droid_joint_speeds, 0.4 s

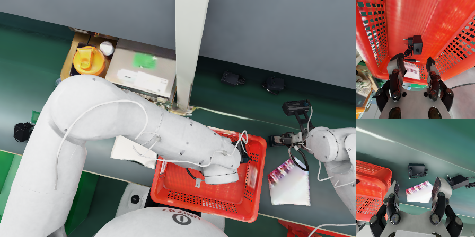R joints -44 -23 41 -107 -21 16 78, 393 -322 103, 17 6 -98, 34 -94 0, 87. L joints 161 95 -151 -100 -25 25 -55, 243 -53 107, -3 3 -100, -93 -37 1, 54. Camera 229 30 897, 17 4 -98, 23 -97 0

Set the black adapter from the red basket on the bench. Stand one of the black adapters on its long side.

[0.18, 0.06, -0.23, 0.00, 0.09, 0.03, -0.08, 0.29, -0.01, 0.16, 0.04, 0.14, -0.07, -0.04, 0.01, 0.56]
